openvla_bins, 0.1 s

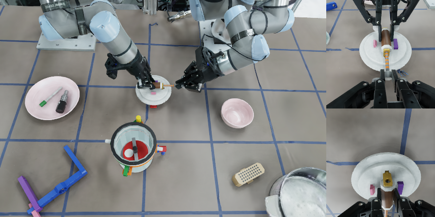R -43 -93 891, 40 45 80, -1 -87 50, 23. L 62 -92 893, -77 32 55, -1 -87 49, 16. Camera 801, 5 -50 -86

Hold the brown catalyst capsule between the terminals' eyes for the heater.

128 128 128 128 128 128 0 127 128 128 128 128 128 0
